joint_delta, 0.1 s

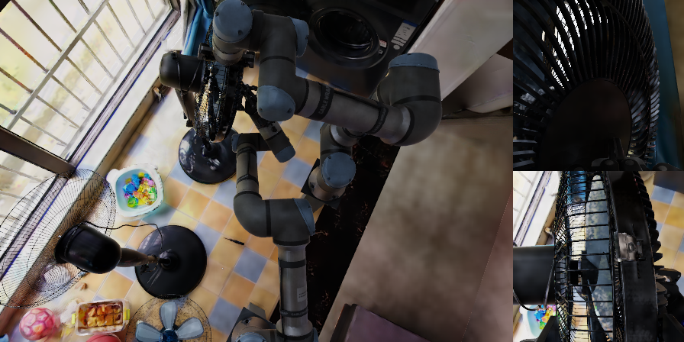R joints -66 -76 -79 -106 73 91, 442 -362 1089, 25 -20 -95, -91 -37 -17, 88. L joints -150 -161 -52 63 120 16, 441 -430 880, 81 -39 44, -44 -90 1, 0. Camera 113 80 1929, 12 -23 -97, -89 -46 0

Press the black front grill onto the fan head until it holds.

R500499500501500501496
